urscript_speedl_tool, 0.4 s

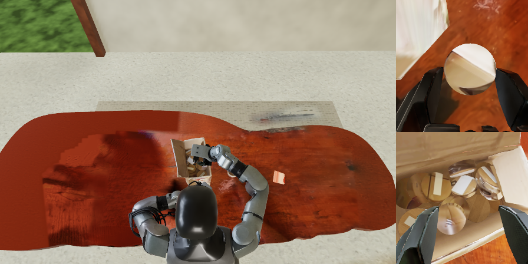R -7 936 506, -52 79 32, 18 -26 95, 55. L 10 1073 362, 39 81 43, 73 2 -69, 49. Camera 1117, -1 82 57, 100 2 0

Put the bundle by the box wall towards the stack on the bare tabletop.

speedl(in_tool([0.008, -0.004, 0.008, -0.01, -0.01, -0.09]), a=5) # right
rq_move(86) # right
speedl(in_tool([-0.010, 0.000, 0.013, 0.01, -0.02, -0.02]), a=5) # left
rq_move(123) # left
